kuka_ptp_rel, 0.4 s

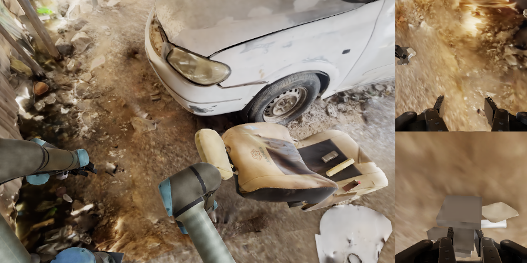R joints 127 -14 102 -205 -106 28, 464 93 -112, 50 5 -87, -10 100 0, 30. L joints 113 -61 119 -145 -114 15, 443 548 152, 11 -40 -91, -15 90 -41, 58. Camera -51 -57 1171, 63 4 -78, 7 -100 0

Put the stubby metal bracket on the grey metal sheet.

R: PTP_REL {A1 0.07, A2 -5.44, A3 3.96, A4 1.51, A5 -0.04, A6 0.09}
R: GRIP(0.4)
L: GRIP(57.6)
